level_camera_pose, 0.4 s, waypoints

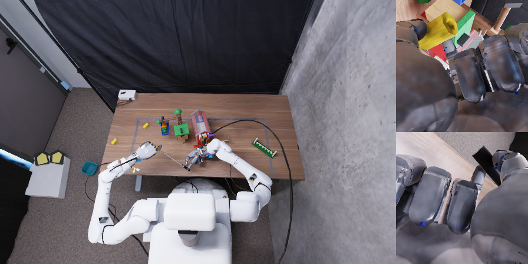R -97 1361 420, -39 40 -83, 27 -81 -52, 14, tips -53 -151 231, -51 -172 231, -28 -145 135, -6 -146 132, 13 -153 122. L -283 1232 513, 11 78 61, 59 -55 59, 21, tips -68 152 216, -69 183 217, -37 152 123, -16 154 122, 3 162 113. Camera 1455, -2 89 46, 100 2 0
R476840355461540417527419448014t500500500i500500500m500500500r500500500l500500500 L429808378511578561559445559021t500500500i500500500m500500500r500500500l500500500

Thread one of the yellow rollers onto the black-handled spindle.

R476840355461540417527419448000 L432810377512578561559445559000
